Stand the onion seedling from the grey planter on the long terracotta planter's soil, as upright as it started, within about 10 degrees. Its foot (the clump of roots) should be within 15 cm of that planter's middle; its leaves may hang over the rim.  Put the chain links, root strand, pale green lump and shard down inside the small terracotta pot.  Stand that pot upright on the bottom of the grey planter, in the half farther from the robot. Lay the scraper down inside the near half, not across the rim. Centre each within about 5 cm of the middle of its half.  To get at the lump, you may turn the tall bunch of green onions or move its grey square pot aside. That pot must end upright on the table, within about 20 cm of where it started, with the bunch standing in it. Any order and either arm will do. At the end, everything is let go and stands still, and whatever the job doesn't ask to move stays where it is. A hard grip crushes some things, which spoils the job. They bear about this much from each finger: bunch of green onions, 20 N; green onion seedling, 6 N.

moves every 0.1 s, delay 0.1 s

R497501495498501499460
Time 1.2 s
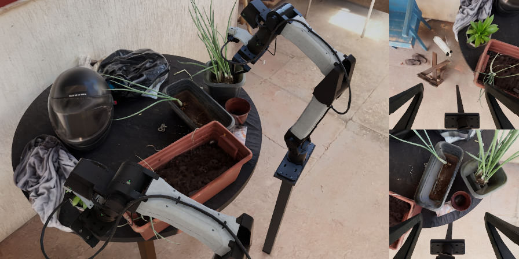C547 R543699512459588522552502586098 L444696363462589525553499585098

R494503489497502498460
R487505478494505496475
R482506470492508495494
R487502480495509497500
R487500482497511499500
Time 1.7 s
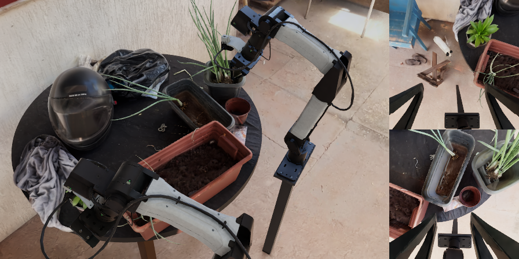C547 R538703503464592514552507585054 L444696363462589525553499585098

R486500477497510499500
R482504469496509498500
R487502480497509499500
R488504480497510498500
R487506475496510497500
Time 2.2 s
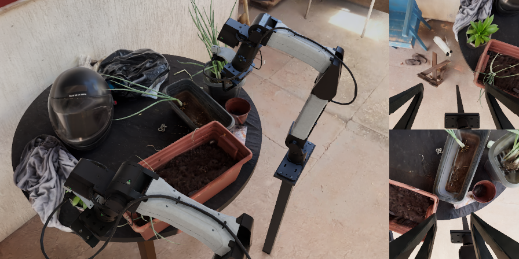C547 R532706492469595511558510581054 L444696363462589525553499585098

R483509468495509496500
R486506477497509497500
R486505476497509498500
R485504473497508499500
R482506467496508498500
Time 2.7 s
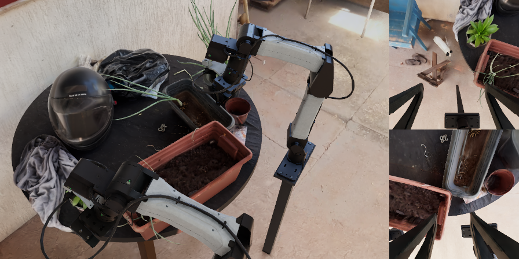C547 R526711478477597505563511577054 L444696363462589525553499585098

R485503476497507499500
R484503476497508500500
R482503472497507500500
R478505465496507500500
R481504473497506500500
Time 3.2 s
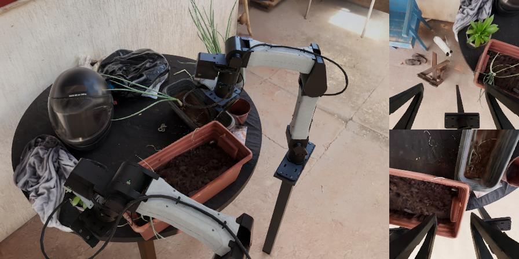C547 R521716465484599501568510573054 L444696363462589525553499585098

R481504472496507500500
R479503468495507501500
R477506462494506500500
R482504470495506500500
R482505469494506500500
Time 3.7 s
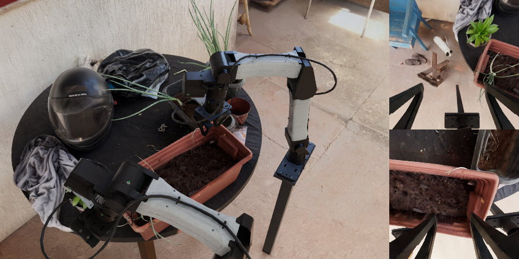C547 R515721453489599498572509569054 L444696363462589525553499585098

R480504466493507500500
R477507459492506499500
R482506467493505499500
R483507467493506499500
R482507465493506499500
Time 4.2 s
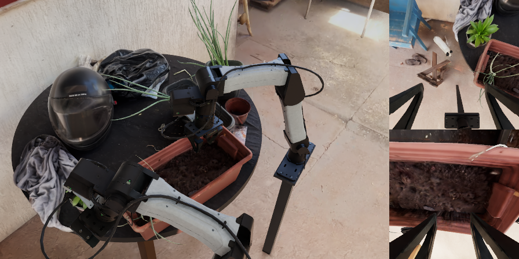C547 R510726442493600493576510565054 L444696363462589525553499585098

R479510459492506499500
R484509466493505498500
R487511467492507497500
R487512465490508497500
R487515463489508496500
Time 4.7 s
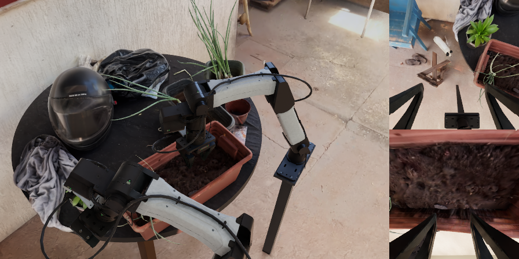C547 R504732429497599486581510558054 L444696363462589525553499585098

R492510472492506497500
R494509476493505497500
R494507479493504498500
R494510479493504497500
R495507484495503498500
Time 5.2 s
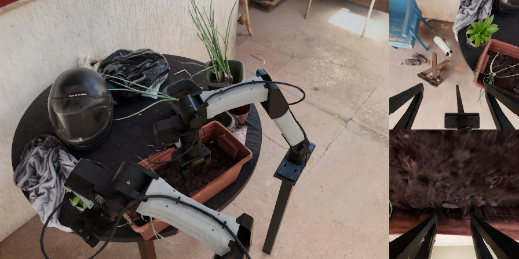C547 R502738422502598479585510552054 L444696363462589525553499585098

R497507486497501498500
R497506488
R497508488499499499500
R497508489499499498500
R497508490
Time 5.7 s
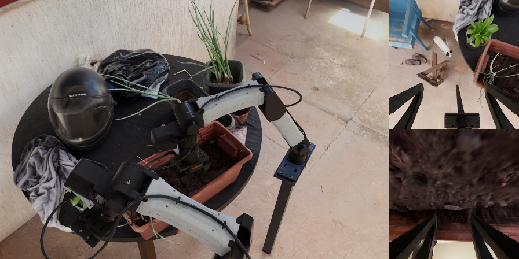C547 R502742418505597477586507551054 L444696363462589525553499585098

R497506490499499499500
R497504491
R497502491
R496500492
R496500493
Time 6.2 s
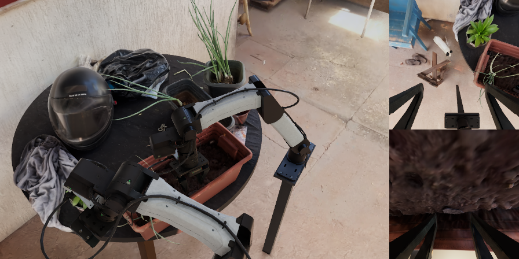C547 R502744418507597478585505552054 L444696363462589525553499585098

R496500493
R496499493
R496499493
R497499494
R498498496
R499498499
R499499500
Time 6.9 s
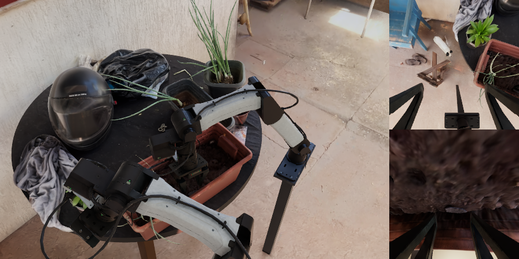C547 R502744416507597477585506552054 L444696363462589525553499585098

hold
hold
R499502500501498499500
R500504500501497499500
R501508500501494498500
R503510501502492497500
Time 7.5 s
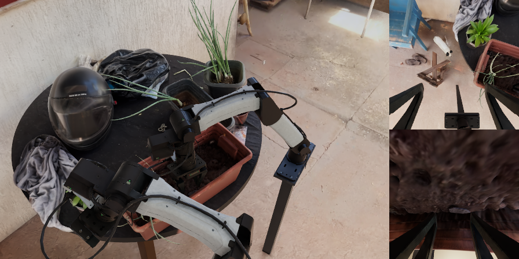C547 R500745415507597476585507552054 L444696363462589525553499585098

R503510501502490497500
R504510500502490497500
R504509500501490498500
R504508500501490498500
R504506501501492499500
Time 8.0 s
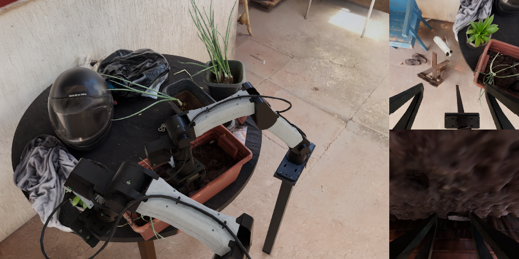C547 R501748415511597478581504559054 L444696363462589525553499585098

R504506501502494499500
R504506502502496498495
R504506502502496498495
R503506502502497499494
R503506502502497499494
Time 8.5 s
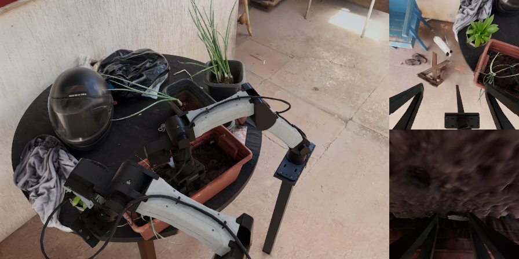C547 R501748415512597478578504562048 L444696363462589525553499585098

R504505502502498498494
R504505502501498498494
R502505501501499499494
R501505501501499499494
R502504501501500499494
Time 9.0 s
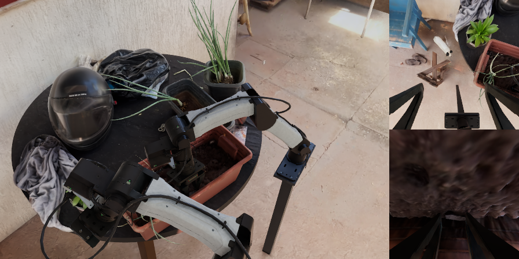C547 R502748415514597479577503564038 L444696363462589525553499585098

R501504501501500499494
R501504501501500499494
R500504501501500499494
R500504500500500499494
R500504500500500500494
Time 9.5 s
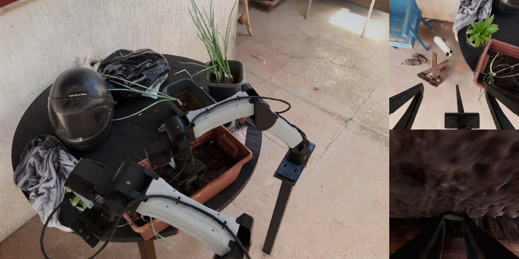C547 R502748415514597479577502564029 L444696363462589525553499585098

R500504500500500499494
R501504501501501499495
R501504501501501499494
R501504501501501499494
R502504501501501499494
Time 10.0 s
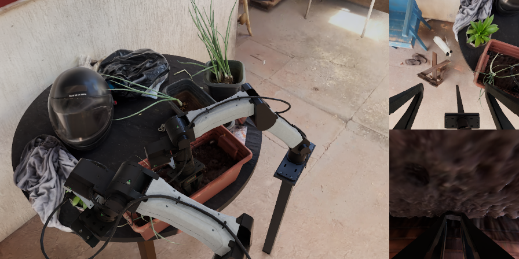C547 R502748415513597479577503564024 L444696363462589525553499585098

R502504502501501498494
R503504502501501498494
R503505502501501498494
R503505502501501498494
R504505503502501498494
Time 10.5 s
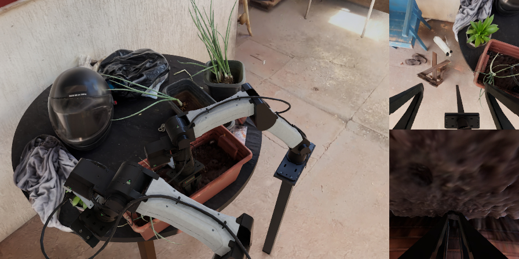C547 R501748415512597478577505564017 L444696363462589525553499585098

R504505503502501497494
R505505503502501497495
R504505502502501498495
R503505502501501498495
R504505503502501497495
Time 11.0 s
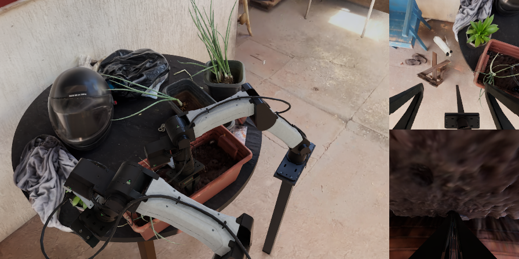C547 R501748415512597478577505564005 L444696363462589525553499585098

R505505503502501497500
R503505502
R503505502
R503505502
R503505502501501498507
R503505502
R504505503502501497500
R505505503502501497500
R503505502
R503505502
R503505502
R503505502
R503505502
R503505502
R503505502
R503505502
R503505502
R502503502502503498500
R502501502502505498500
R501497502502509499500
R500492502503513499500
R504492505504515500500
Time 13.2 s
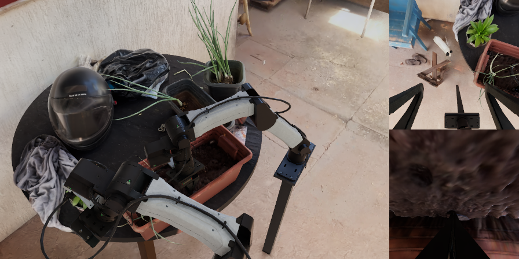C547 R501748415512597478579504561000 L444696363462589525553499585098

R506491507504516501500
R508492508503512500540
R507492507503509500540
R505491505502506500536
R504490505501505501517
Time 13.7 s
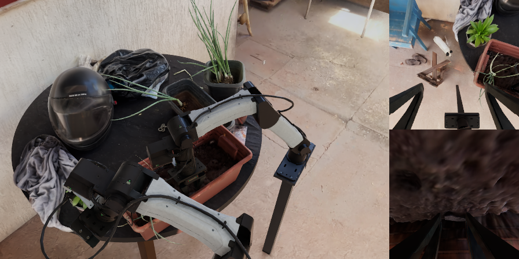C547 R502748415511597480585501552048 L444696363462589525553499585098

R503490504501504502508
R502490504501503502500
R501490504501503502500
R500490504
R500494502
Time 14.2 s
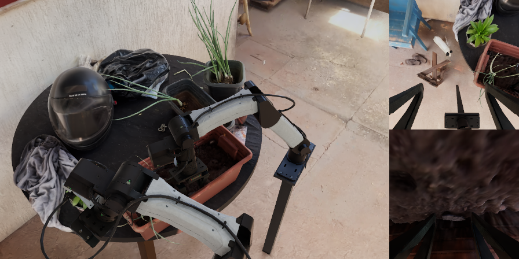C547 R503748415511598481586500550056 L444696363462589525553499585098

R499497500
R499498499
R499501498
R500504497
R500506497
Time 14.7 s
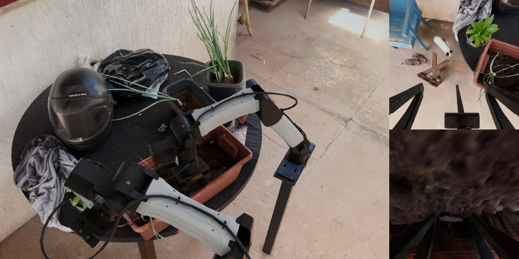C547 R503748416510598481587501549056 L444696363462589525553499585098

R500505497
R500505497
R500505497499499499495
R500505497499499499495
R500505497499498499494
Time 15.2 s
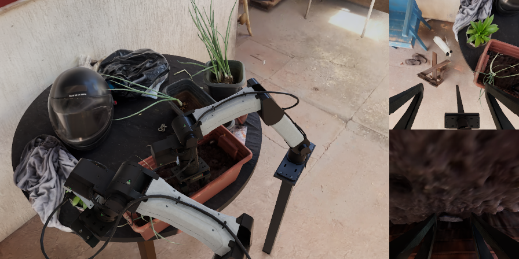C547 R504748416509598481587502548052 L444696363462589525553499585098

R499505497499498499494
R499505497499498499494
R499505497499499499494
R499505497499499499494
R499505498499499499494
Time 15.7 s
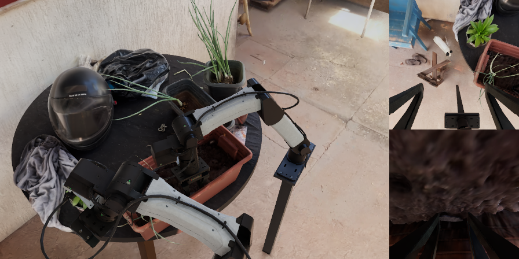C547 R504748416509598481587502548042 L444696363462589525553499585098

R499505498499499499494
R499505498499499499494
R499505498499499499494
R499505498499499499494
R499504498500499499494
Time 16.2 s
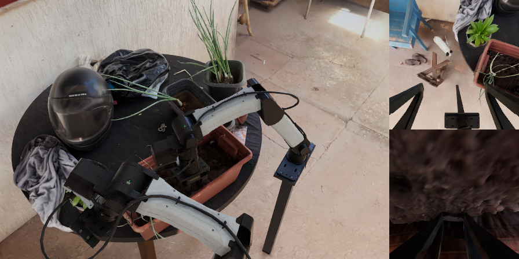C547 R504748416509598481587502549032 L444696363462589525553499585098

R499505498500499499494
R499505498500499499494
R500504498500499499494
R500505499500500499494
R501505499500500498494
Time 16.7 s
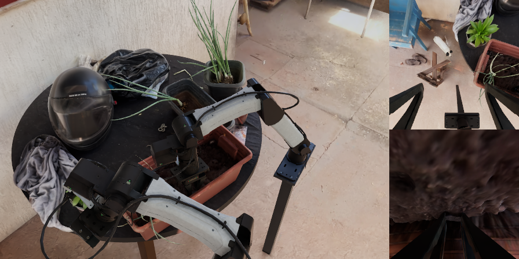C547 R503748415508598480587503549024 L444696363462589525553499585098

R502505499500500498494
R502505500500500498494
R503505500500500498494
R503505500501500497494
R504505501501500497494
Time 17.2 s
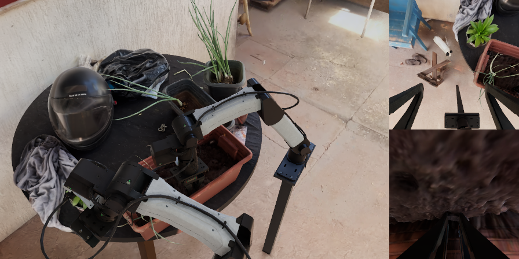C547 R502748415506598480587504549017 L444696363462589525553499585098

R504506501501500497494
R503506500501500497495
R504506501501500497495
R504506501501500497495
R504506501501500497495
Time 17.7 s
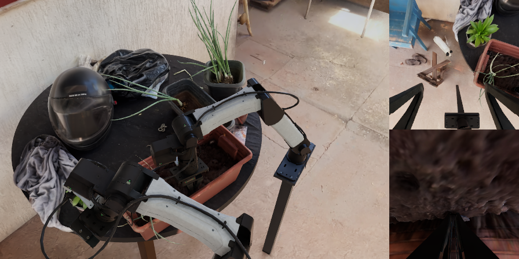C547 R502748415506598480587504549006 L444696363462589525553499585098

R504506500501500497495
R504506500501500497500
R504506501501500497500
R504506500501500497500
R503506500500500497507
R503505500
R503506500
R502506501
R502506501
R502506501
R502505501
R502506501
R502506501
R502506501
R502506501
R502506501
R502506501
R502502500500498498500
R501499500500496497500
R502495498499492497500
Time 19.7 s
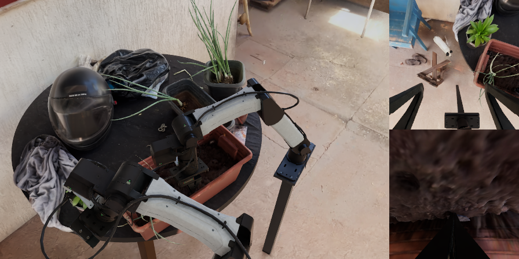C547 R502748415507598480586504550000 L444696363462589525553499585098

R502491496498490497500
R503493495497491498500
R503495493496492500500
R502498493497495501500
R502502493497497500500
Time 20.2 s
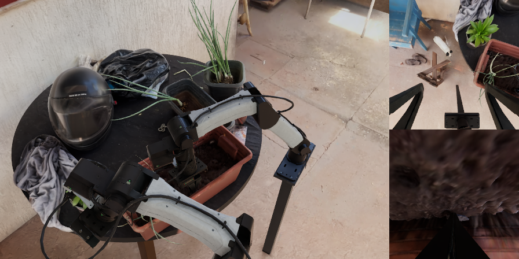C547 R503748415512597481582501558000 L444696363462589525553499585098

R503502494497498500500
R504502495498498499500
R502502498
R499502501499499500500
R496502505501499501500
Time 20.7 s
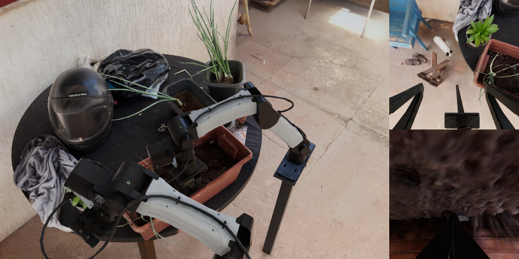C547 R503748415512597481581501559000 L444696363462589525553499585098

R493502509502499502500
R491502512503500502500
R488502515503500503500
R486501517504500504500
R483502521505500504500
